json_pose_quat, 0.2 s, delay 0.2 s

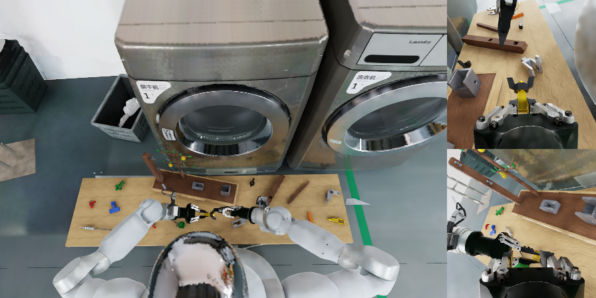R 369 -4 295, 30 81 -50, 32 -58 -75, 45. L 368 56 199, 8 -77 -63, -98 5 -19, 14. Camera 41 -41 1491, 47 1 -88, -3 -100 -2
{"right": {"position": [0.369, -0.004, 0.295], "rotation": [0.452, -0.863, -0.074, -0.213], "gripper": 0.045}, "left": {"position": [0.368, 0.056, 0.199], "rotation": [0.246, 0.590, -0.683, 0.354], "gripper": 0.014}}

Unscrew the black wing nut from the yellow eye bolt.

{"right": {"rotation": [0.452, -0.863, -0.074, -0.212], "gripper": 0.044}, "left": {"position": [0.387, 0.052, 0.247], "rotation": [0.253, 0.509, -0.684, 0.458], "gripper": 0.000}}
